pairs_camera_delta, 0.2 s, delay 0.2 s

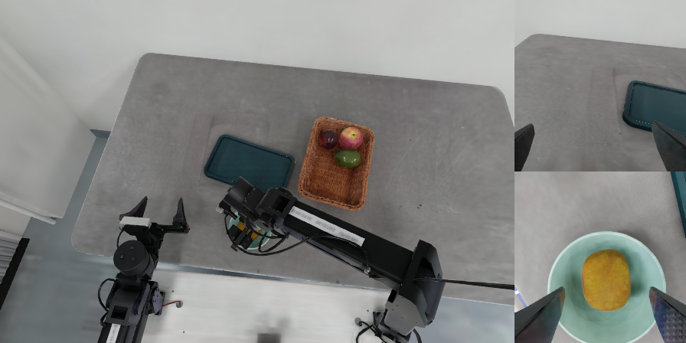R -22 132 742, -23 26 94, 58 -73 35, 65. L -247 80 740, 8 -79 60, 100 3 -9, 91. Camera 839, 2 -41 -91

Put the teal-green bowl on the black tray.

R: position x=+4 y=-1 z=-11 rotation rx=-0.3 ry=+0.7 rz=-0.4 grip=+1
